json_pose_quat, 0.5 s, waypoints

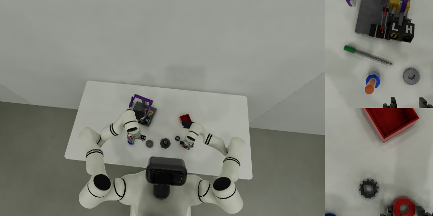R 268 -158 18, -1 0 -100, -18 -98 0, 47. L 269 142 184, 0 1 -100, -17 -99 0, 42. Camera 19 3 1282, 38 0 -92, 3 -100 1
{"right": {"position": [0.268, -0.158, 0.018], "rotation": [0.002, -0.996, 0.089, 0.004], "gripper": 0.047}, "left": {"position": [0.269, 0.142, 0.184], "rotation": [0.003, -0.996, 0.086, 0.000], "gripper": 0.042}}

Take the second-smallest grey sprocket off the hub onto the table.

{"right": {"position": [0.250, -0.079, 0.117], "rotation": [-0.001, -0.980, -0.201, 0.000], "gripper": 0.040}, "left": {"position": [0.269, 0.142, 0.185], "gripper": 0.043}}
